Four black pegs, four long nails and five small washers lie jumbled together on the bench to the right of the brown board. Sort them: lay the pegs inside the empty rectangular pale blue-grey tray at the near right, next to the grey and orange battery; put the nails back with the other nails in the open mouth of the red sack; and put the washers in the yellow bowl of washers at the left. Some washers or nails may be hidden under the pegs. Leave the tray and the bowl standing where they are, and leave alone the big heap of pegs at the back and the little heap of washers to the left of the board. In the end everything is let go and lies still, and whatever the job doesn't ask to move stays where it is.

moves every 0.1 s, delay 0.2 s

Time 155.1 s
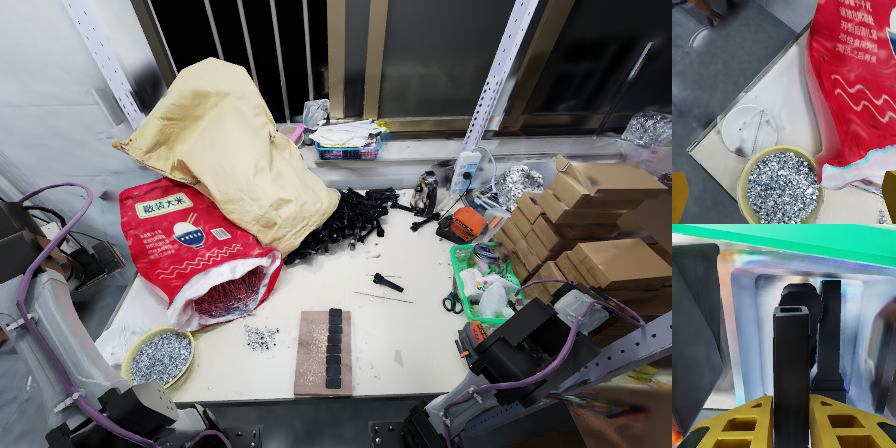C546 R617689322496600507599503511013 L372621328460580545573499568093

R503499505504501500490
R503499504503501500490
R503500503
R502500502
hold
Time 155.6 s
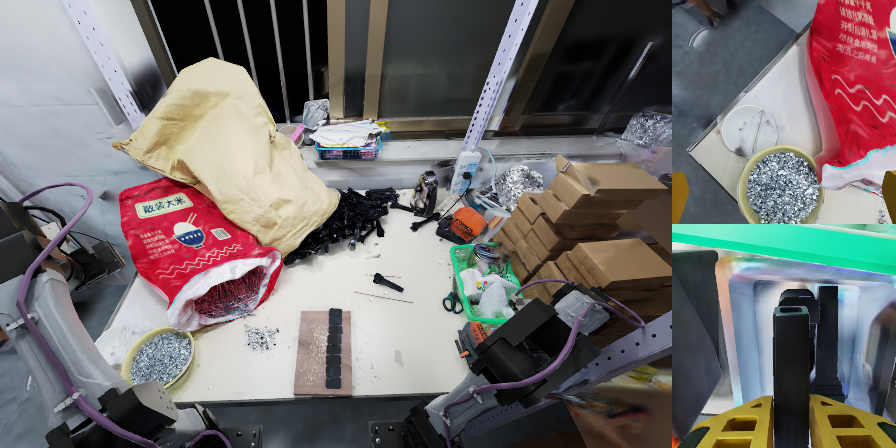C546 R618689323496599510599503510013 L372621328460580545573499568093

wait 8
R500503500
R499508500
R499512500
R498515499
R496516498
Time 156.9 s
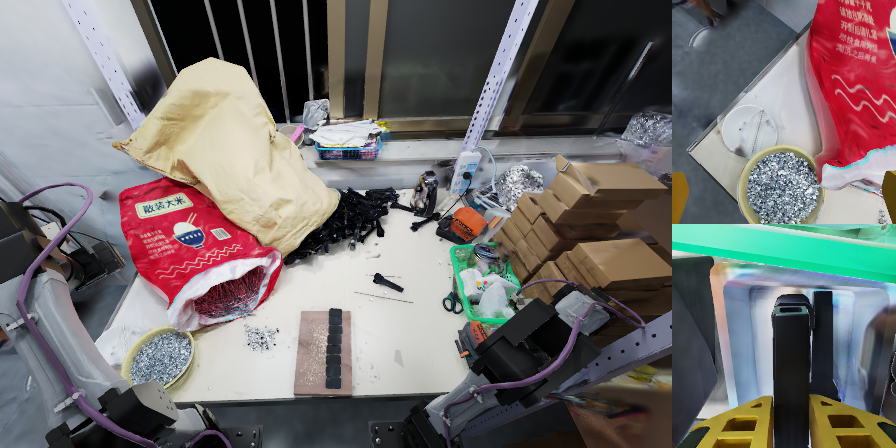C546 R618689323497599511599502510013 L372621328460580545573499568093

R496516498
R496515498
R496515498
R496513498
R496510498
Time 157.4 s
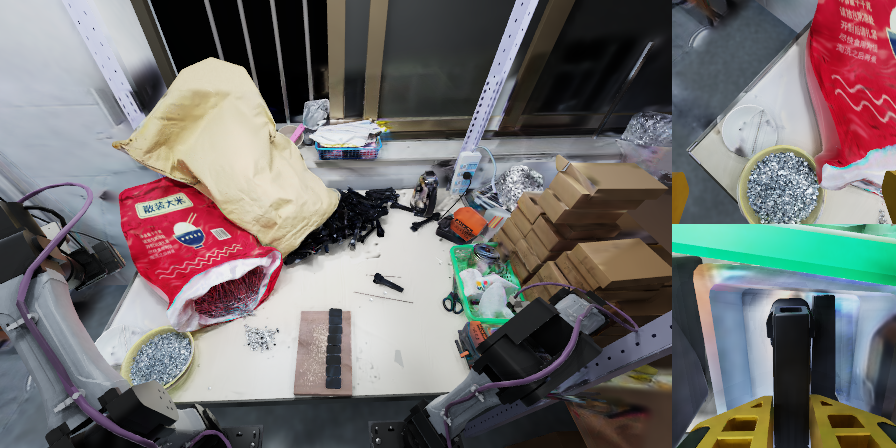C546 R619693323497599511599502510013 L372621328460580545573499568093

R496507498
R495506498
R495506498
R495505498
R497503499
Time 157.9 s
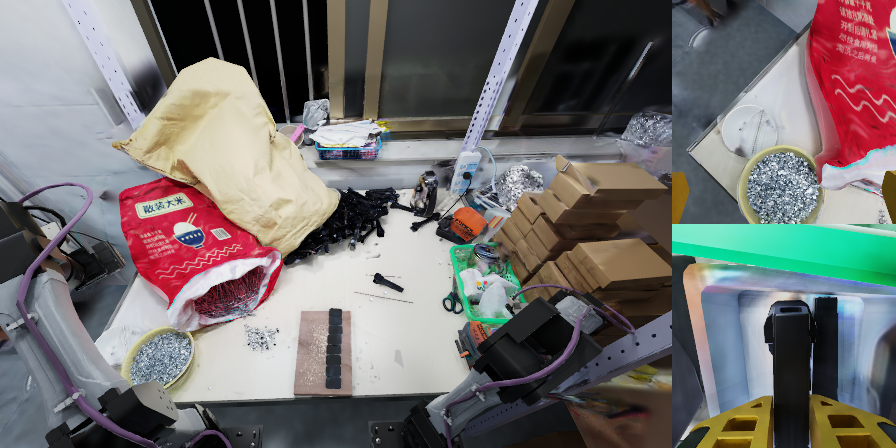C546 R619695323497599511599502510013 L372621328460580545573499568093

R498501500
hold
hold
R499500500500500500514
R500500499500500500507
R500500499500500500505
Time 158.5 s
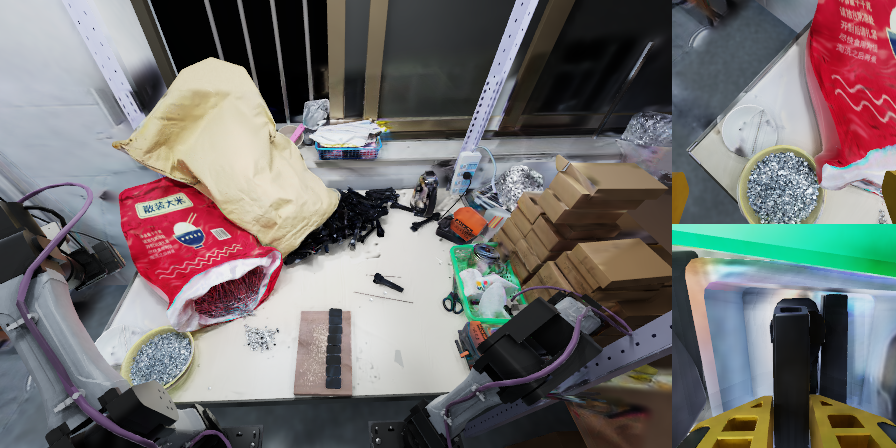C546 R618696323496599511599503510014 L372621328460580545573499568093

hold
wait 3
R500487500
R500474500
R498453500
R497433500
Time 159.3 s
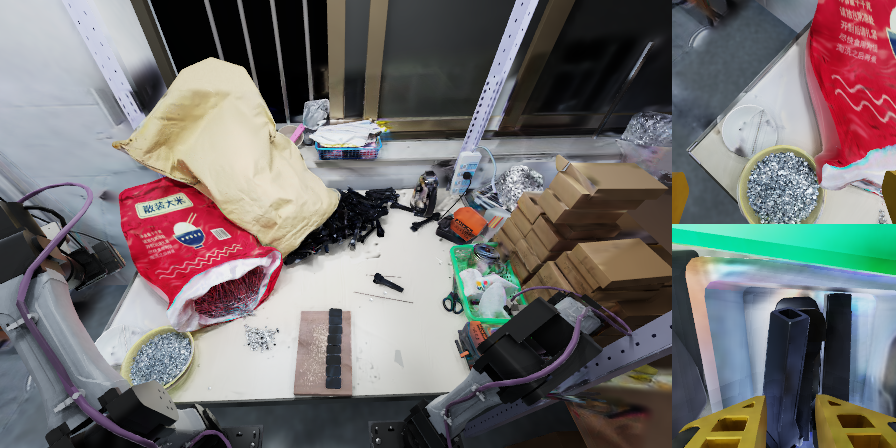C546 R618696323496599511599503510020 L372621328460580545573499568093

R478430497
R460434494
R444455495499498501514
R440474500498495503514
R443492501497495504508
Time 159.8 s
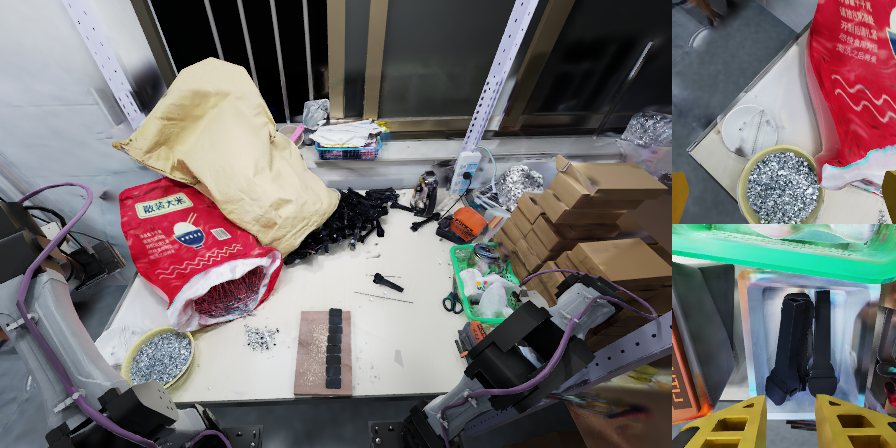C546 R614678324499599513599500510023 L372621328460580545573499568093

R451499508497492503500
R457497515498489501500
R461494521500487500500
R463496522500486499500
R465497523500486499500
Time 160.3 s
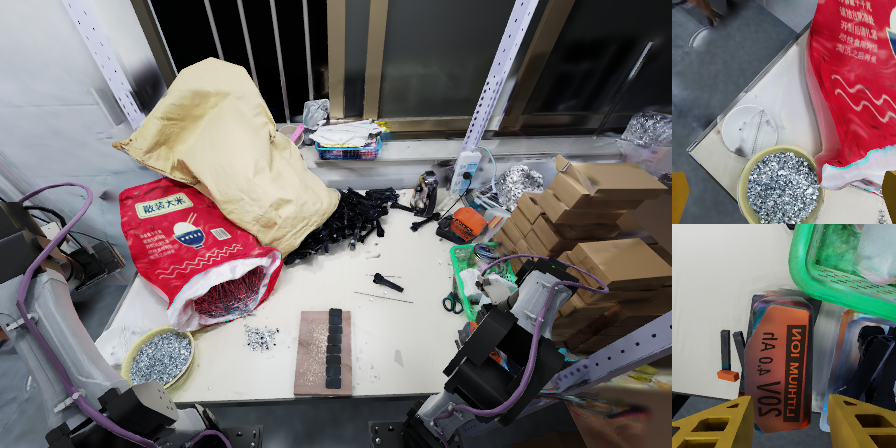C546 R594676331494599510597503524033 L372621328460580545573499568093

R467498525501486498500
R469500527501486498500
R472503529502485498500
R474505531502485499500
R475505534502485498500
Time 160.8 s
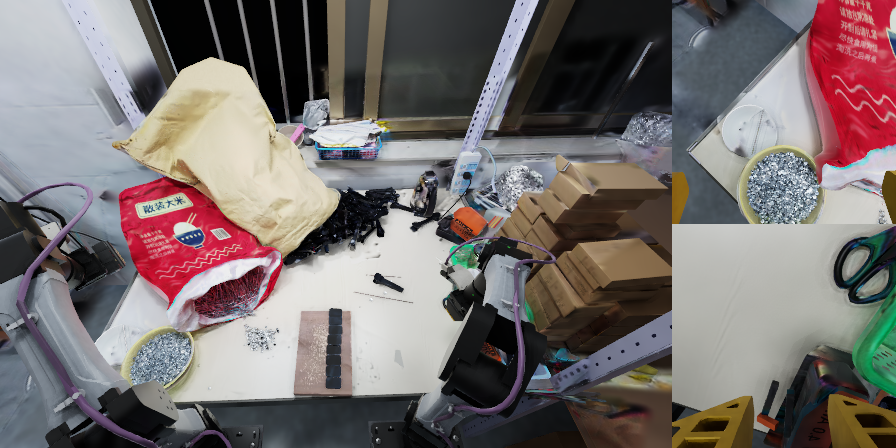C546 R579677342491599508589504546033 L372621328460580545573499568093

R474503537504484498500
R474501540505484498500
R474501540506484498500
R474501541505483499500
R473502540505482499500
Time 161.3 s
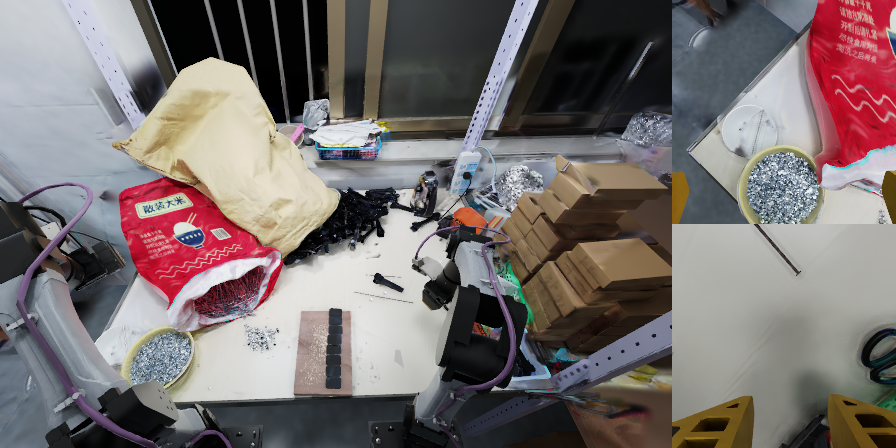C546 R566682353489599504577506563033 L372621328460580545573499568093

R472502540506482500500
R471503539506481500500
R471503538506481500500
R480500530505486501500
R482501526505487501500
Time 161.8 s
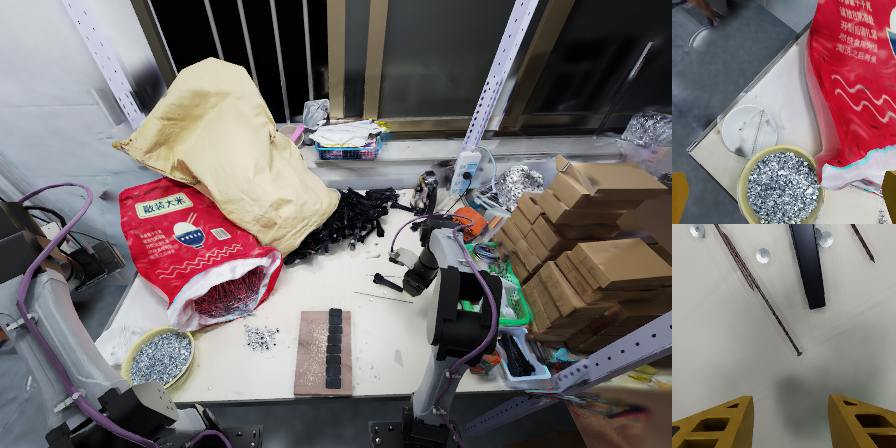C546 R554686366489599503562504578033 L372621328460580545573499568093

R484501524505488501500
R483503525505488501500
R485501521504490501500
R487502518504492501500
R490502515504494501500
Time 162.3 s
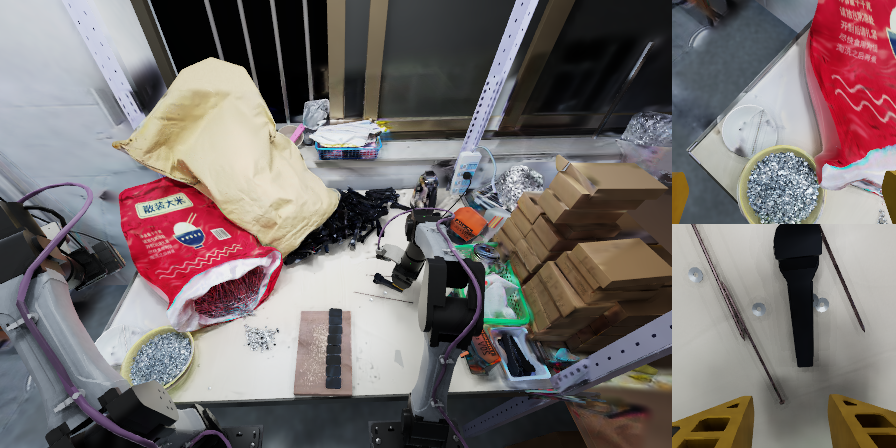C546 R547690374488599503551503586033 L372621328460580545573499568093

R491503515504495502500
R492503514504495502500
R493504513504496501500
R494503512504496501500
R494503510503497501500
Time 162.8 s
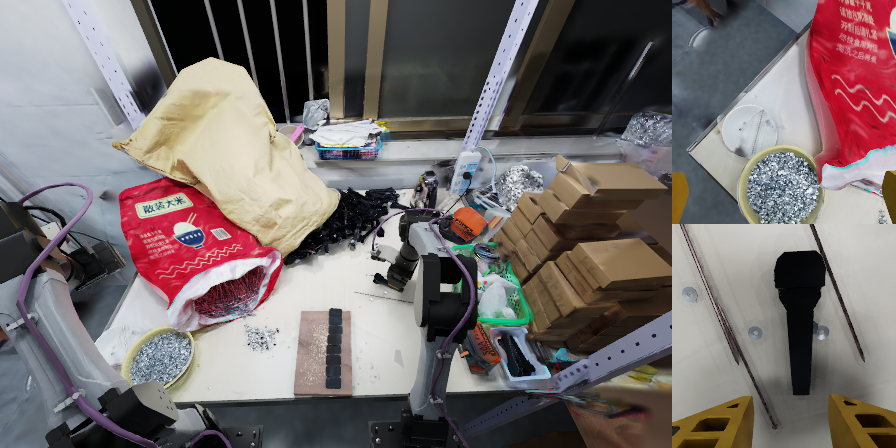C546 R545693376488599503547503588033 L372621328460580545573499568093

R495504507502497501500
R495505506502497501500
R496504505502497501500
R496503504
R496503502
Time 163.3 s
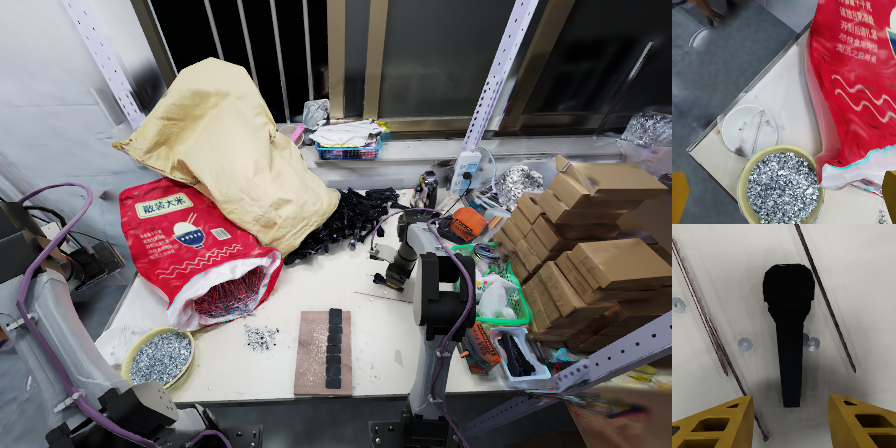C546 R544694378488599505546501589033 L372621328460580545573499568093

R496503501
R496503501
R496503501
R496503500
R497502500
hold
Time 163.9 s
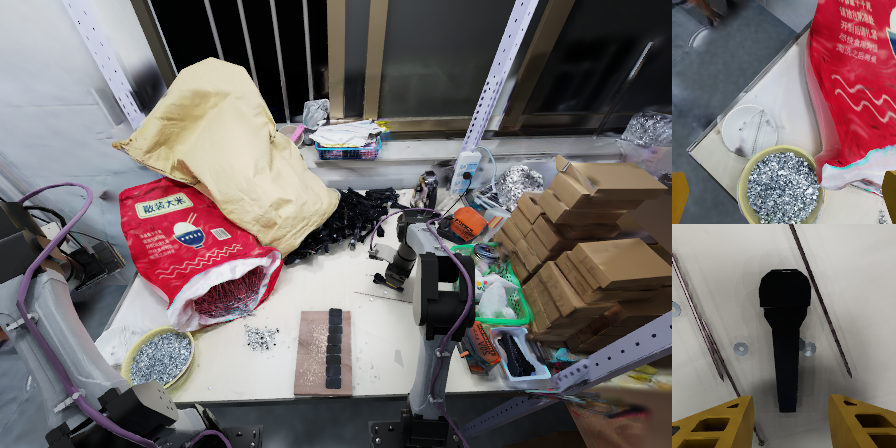C546 R544695379488599506545500589033 L372621328460580545573499568093

hold
hold
hold
R499506501
R497511501
R497516502
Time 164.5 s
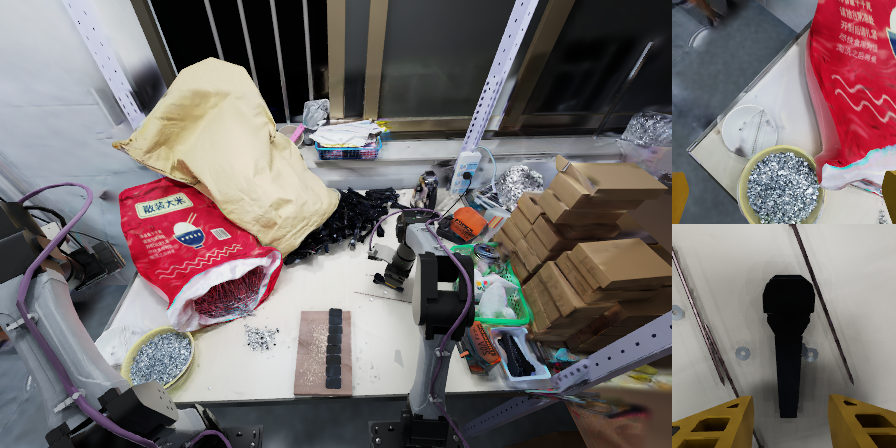C546 R543695379487599506544500590033 L372621328460580545573499568093

R497516502
R498513504
R498509504
R498508504
R498508503
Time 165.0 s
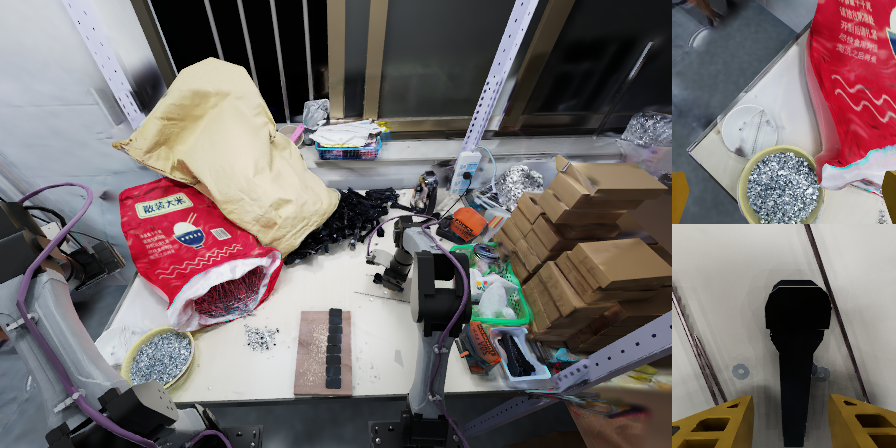C546 R542701379487599505543501590033 L372621328460580545573499568093

R499507503
R499506502
R500505502
R500503501
R500501501
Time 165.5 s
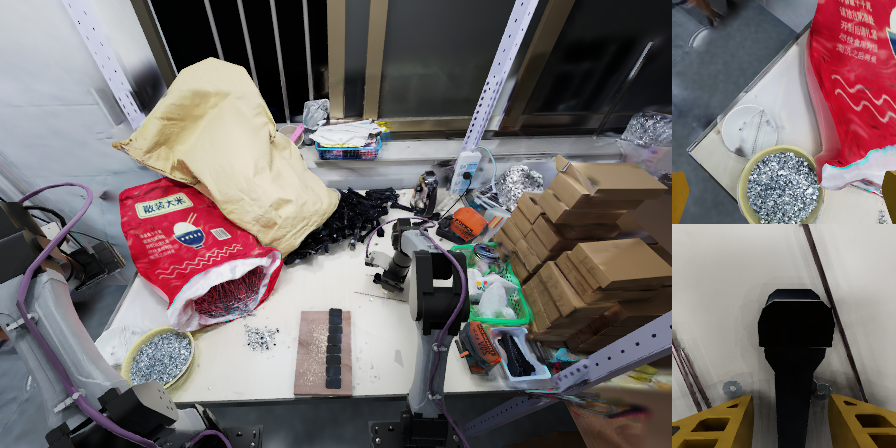C546 R541704380487599506542500591033 L372621328460580545573499568093

hold
hold
hold
R500500500499502500467
R500500500499502500467
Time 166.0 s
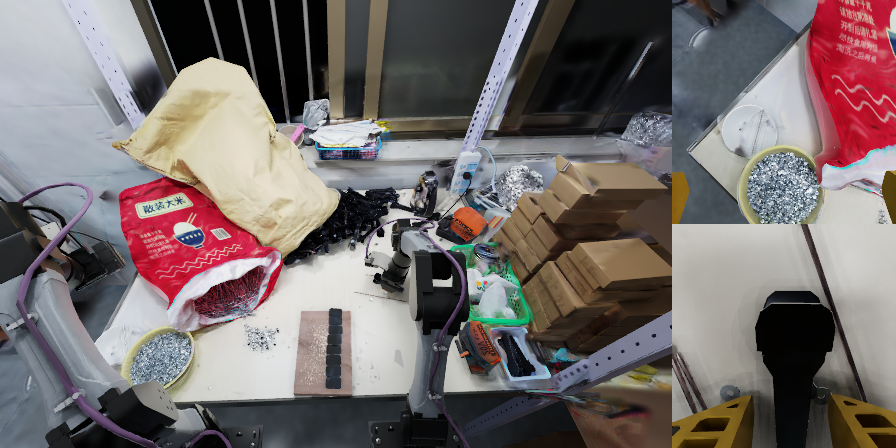C546 R541704380487599506543500590033 L372621328460580545573499568093

R500500500499501500487
R500500500499501500488
R500500500500500500488
R500500500500500500488
hold
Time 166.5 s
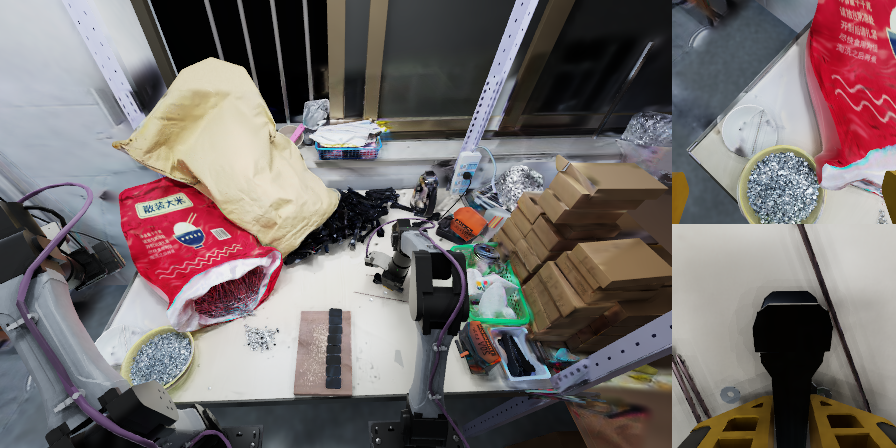C546 R541704380487599506544500590013 L372621328460580545573499568093

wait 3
R500488500
R500475500
R502454499500502499490
R504435498500503499490
R514425489500510498490
R524421478499516496490
R521438476499514496490
R529449473500515495490
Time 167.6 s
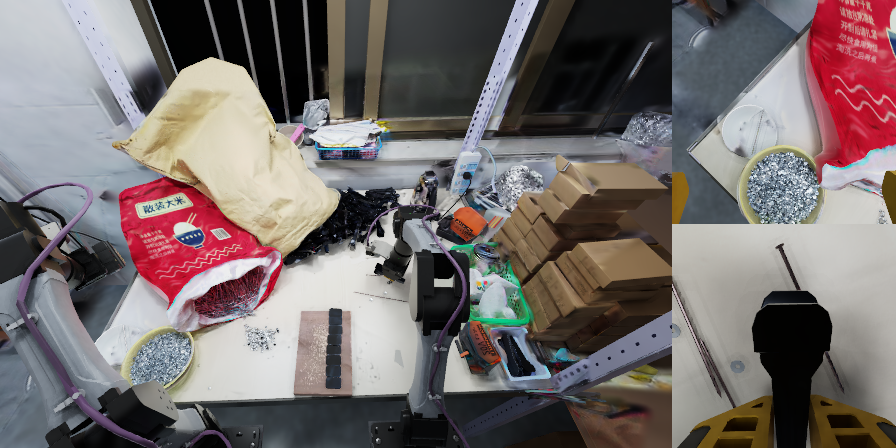C546 R541692381487599506548501588013 L372621328460580545573499568093

R535460470500515494490
R539463466500516494490
R543469461500517493490
R543476459500517493490
R542483458500516493490
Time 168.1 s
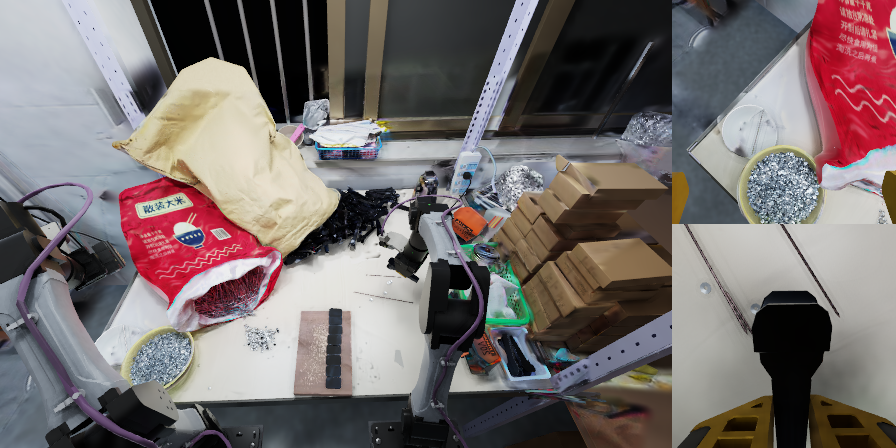C546 R550678374489599507562502578013 L372621328460580545573499568093

R543486460501516493490
R543487462502516493490
R542486464503516492490
R542486466504515492490
R542487468505515491490
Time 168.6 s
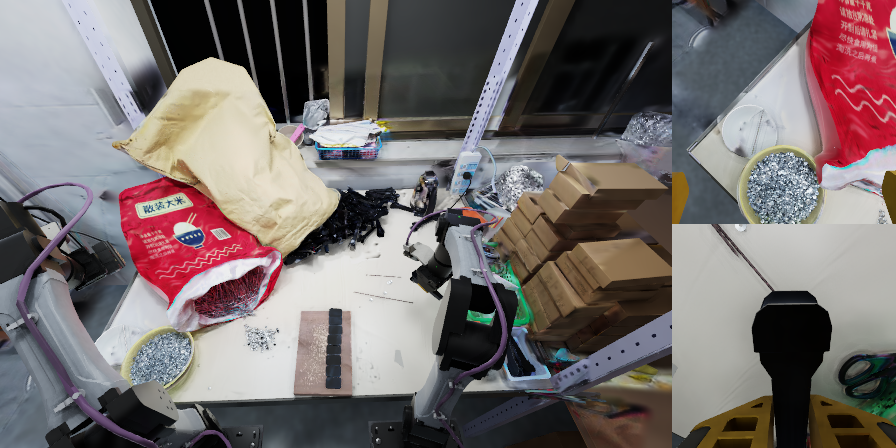C546 R564676359493600505577503564013 L372621328460580545573499568093

R543487469506515491490
R543488469506515491490
R543488469506515491490
R543489469505514490490
R542489468505513490490
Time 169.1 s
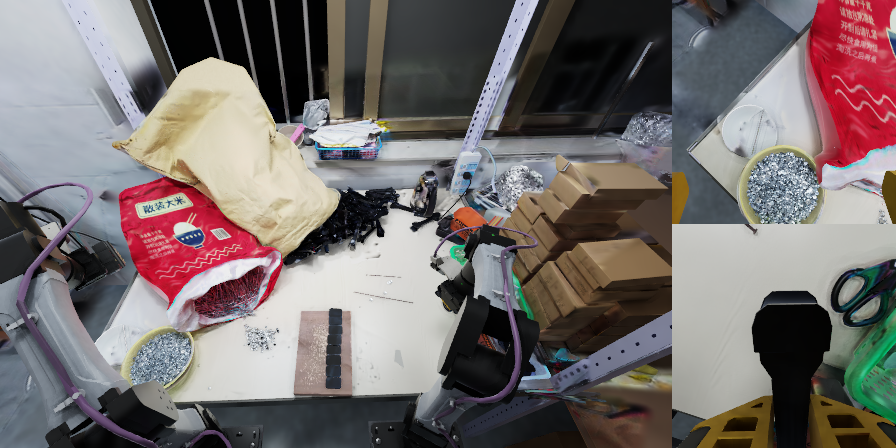C546 R578675346496600506589500546013 L372621328460580545573499568093

R542490468505513490490
R541489468505512490490
R543489469505512490490
R543490470504511490490
R544491471504511490490
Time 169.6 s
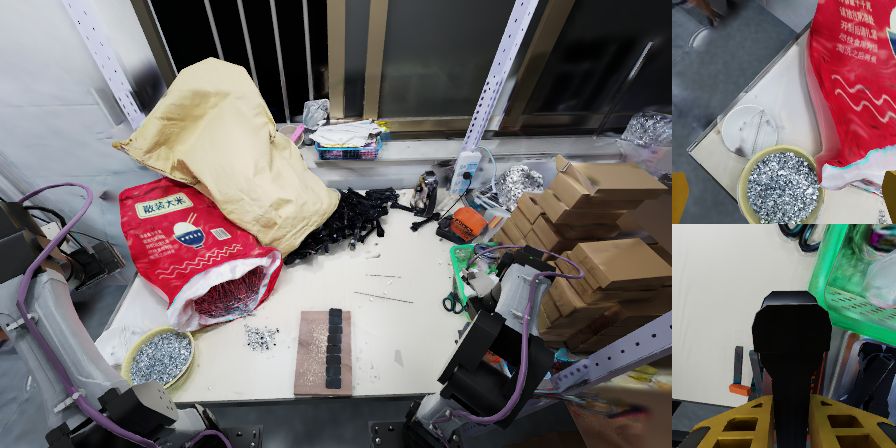C546 R592675333501600509597497526013 L372621328460580545573499568093

R545491476504508490490
R548492481503506491490
R550493486502504491490
R550502495501501492490
R546508501502499492490
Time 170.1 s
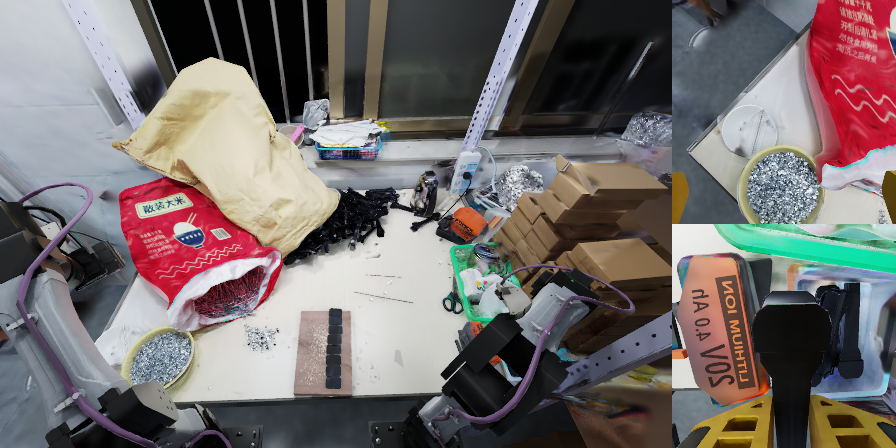C546 R606675322506599511599493510013 L372621328460580545573499568093

R540511503502497492490
R533506503502497492490
R527503503503498491490
R522501503503498491490
R518503502503499492490
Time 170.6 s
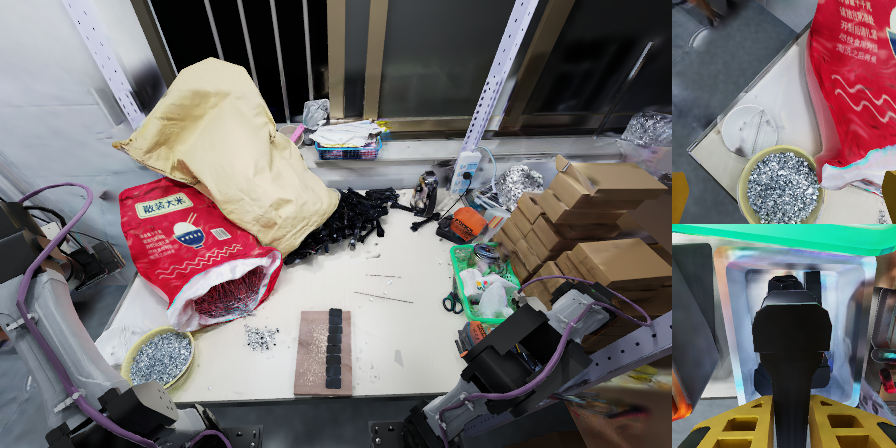C546 R618682321505599509600494508013 L372621328460580545573499568093

R514506499501499494490
R511507497501499495490
R509507496500499496490
R508507496500499496490
R508507496500499496490
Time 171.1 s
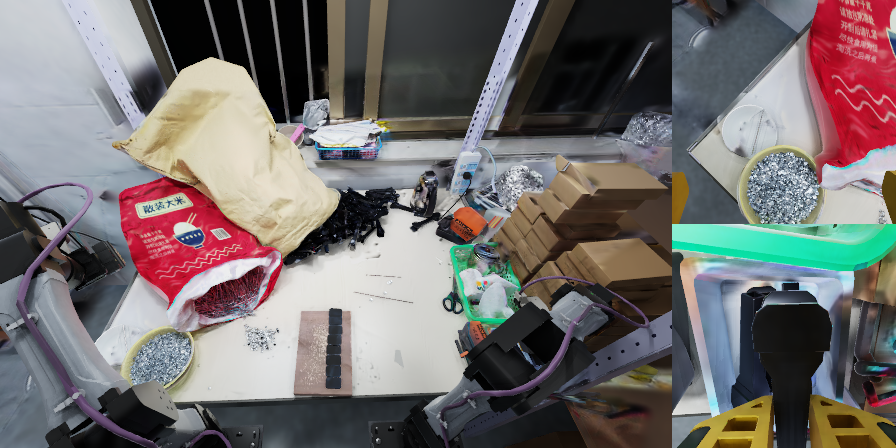C546 R622685322509599511599490509013 L372621328460580545573499568093

R507506495500500496490
R507503495500500496490
R507501496501500496490
R508500496500500496490
R507500495500500496490
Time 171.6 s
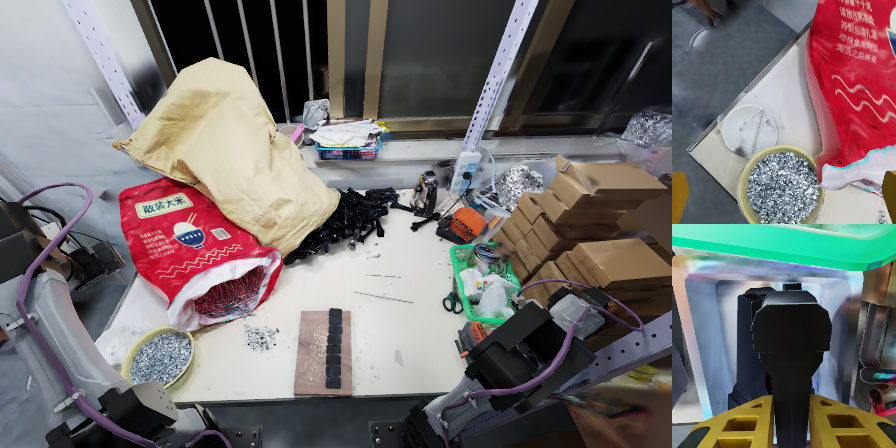C546 R622688322509599511599490509013 L372621328460580545573499568093

R506499495500500496490
R506498495500500496490
R506498495500500497490
R506497496500500497490
R505496497500499497490
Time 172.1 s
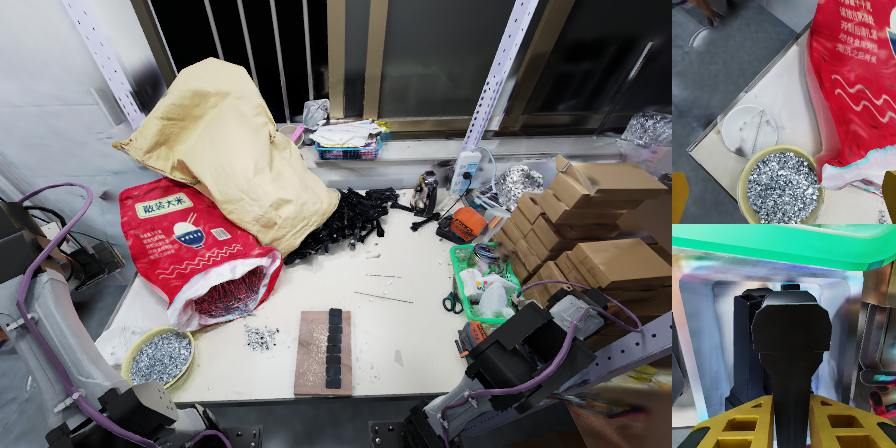C546 R622689322510599512599489509013 L372621328460580545573499568093

R503496498
R501497498
R501496499
R501496499
R501496500
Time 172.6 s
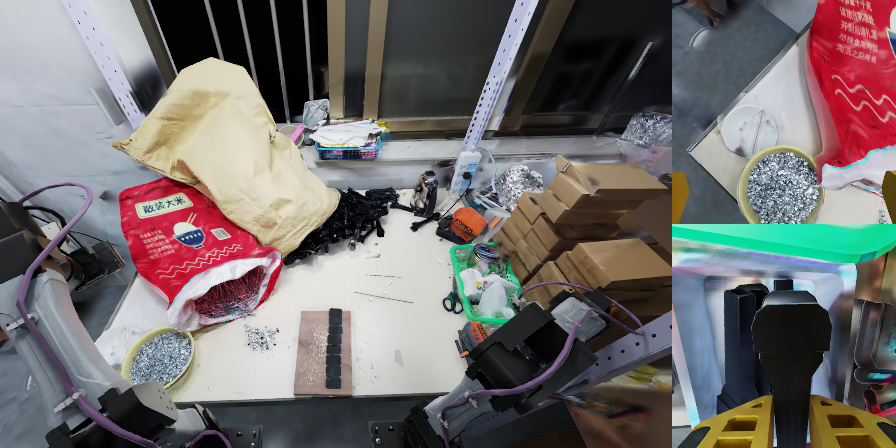C546 R623689322511599512599488510013 L372621328460580545573499568093

R501496500
R501496500
R501496500
R500498500
hold
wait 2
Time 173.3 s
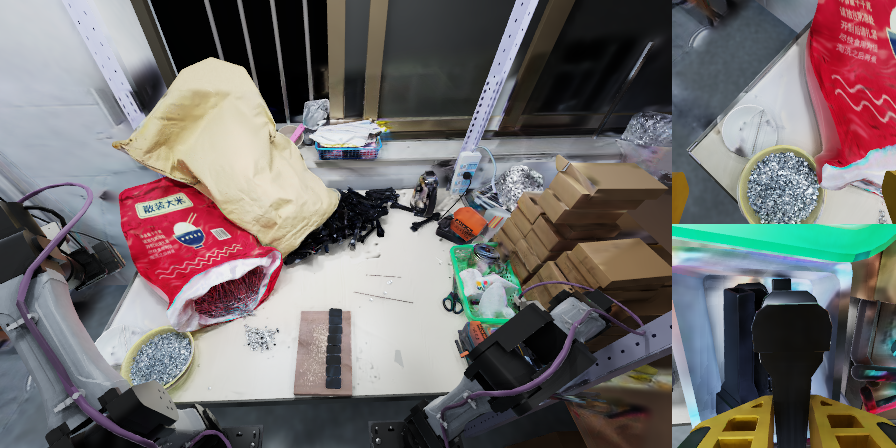C546 R624688321512599512599487510013 L372621328460580545573499568093

R501504500
R502508499
R502509499
R502512499
R501513500
R500514500
R500516500
R500517500
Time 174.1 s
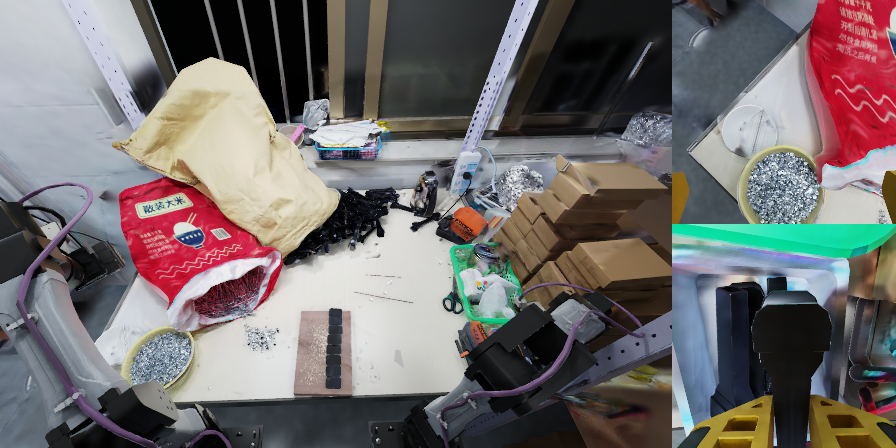C546 R624689321513598513599486509013 L372621328460580545573499568093

R500518500
R500516500
R500514500
R500513500
R499513500
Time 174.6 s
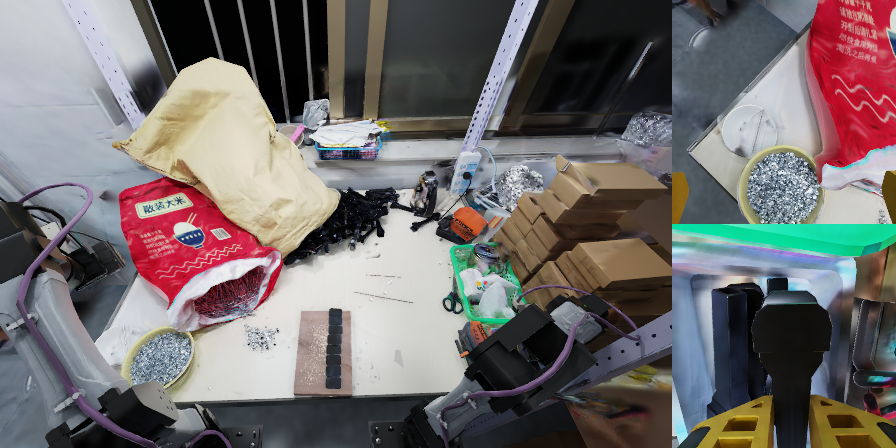C546 R624691321514598513598485509013 L372621328460580545573499568093

R499513500498500503490
R498513499498500503490
R498512499498500503490
R498509499
R499505500
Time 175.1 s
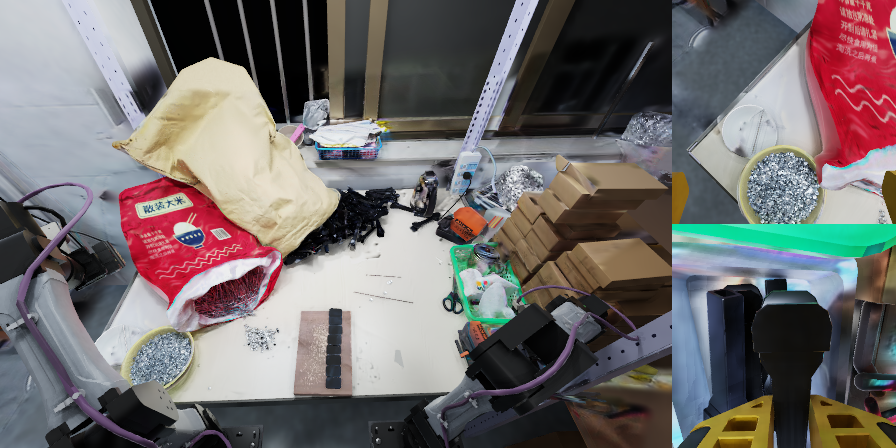C546 R625692321514598513598485509013 L372621328460580545573499568093

hold
hold
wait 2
R499500500500500500514
R499500500500500500507
R499500500500500500505
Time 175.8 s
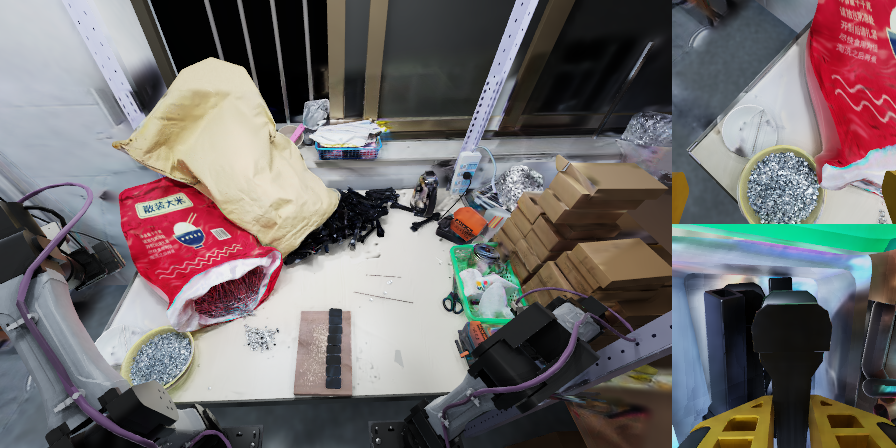C546 R624694321512599512599487509013 L372621328460580545573499568093

hold
hold
hold
hold
R500487501
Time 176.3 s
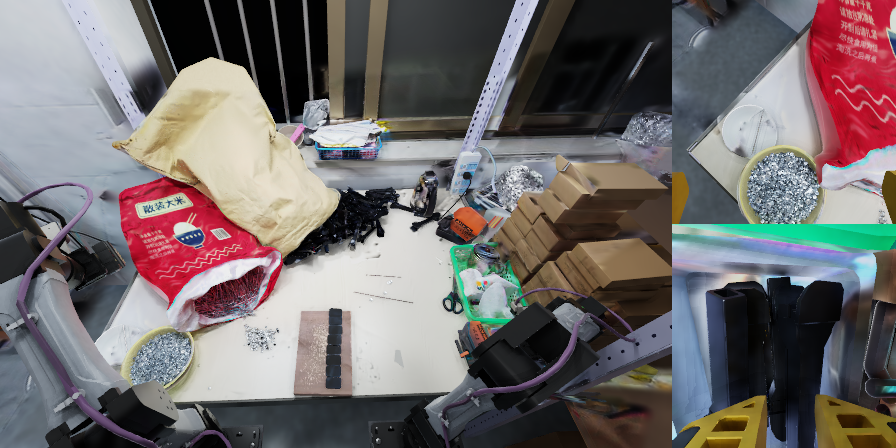C546 R624695321512599512599487509020 L372621328460580545573499568093

R500474501
R498452501
R496433500
R480435498
R463446493
R452462491
R448478497499505504500
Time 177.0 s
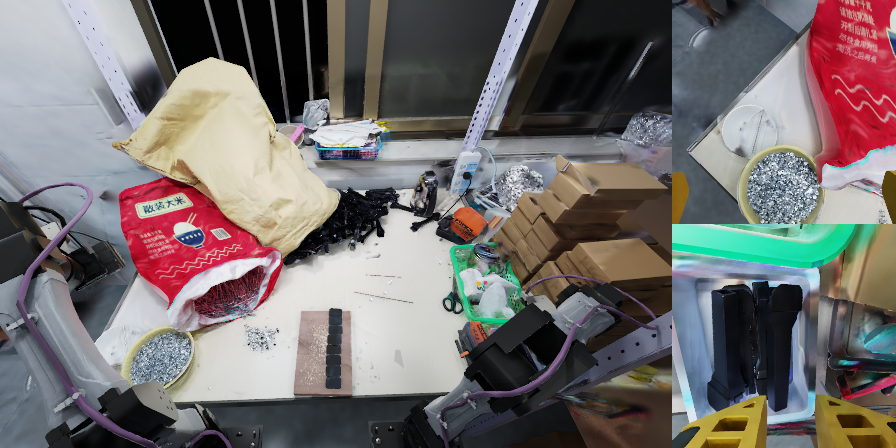C546 R625681322515598513598484509020 L372621328460580545573499568093

R447490501499510506500
R448496505499514506500
R453496512500520506500
R458495516501525505500
R461496520501529505500
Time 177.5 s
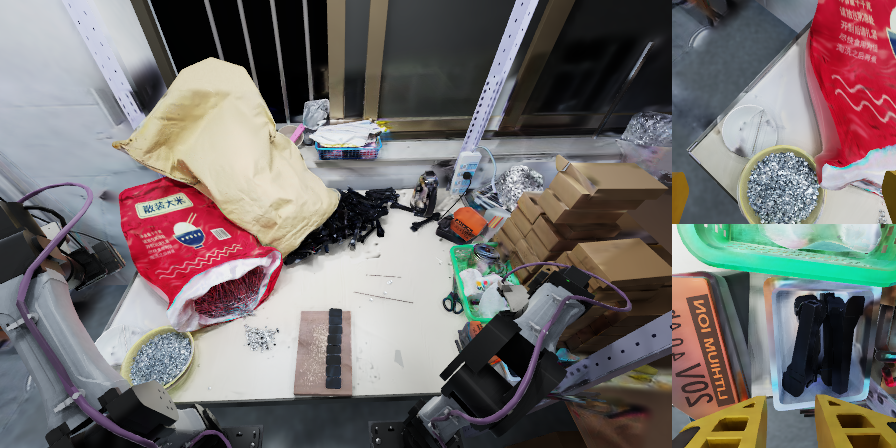C546 R607675325512598512599487506020 L372621328460580545573499568093

R462498521500531505500
R463499521500532505500
R465501521500533506500
R467503522499534506500
R469505524499534506500
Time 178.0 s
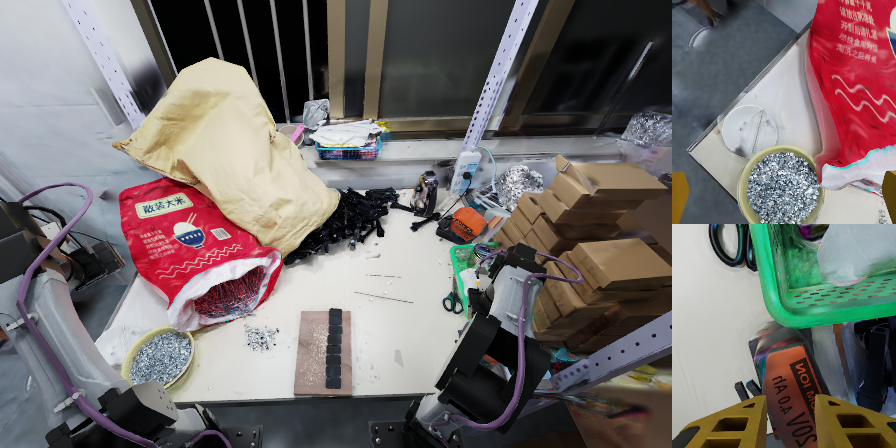C546 R592676337510599511598492479020 L372621328460580545573499568093

R470502526499533505500
R471500528500533503500
R471499529500533503500
R471500528500533503500
R471501528499533503500
